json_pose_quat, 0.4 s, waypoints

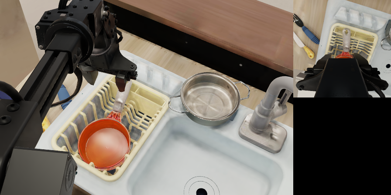R 258 103 164, 17 4 -99, 22 -97 0, 42. Camera -21 -126 614, 50 29 -82, 49 -87 0
{"arm": {"position": [0.258, 0.103, 0.164], "rotation": [0.011, -0.990, -0.113, -0.085], "gripper": 0.042}}

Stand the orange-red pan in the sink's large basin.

{"arm": {"position": [0.269, 0.091, 0.128], "rotation": [0.012, -0.991, -0.108, -0.074]}}
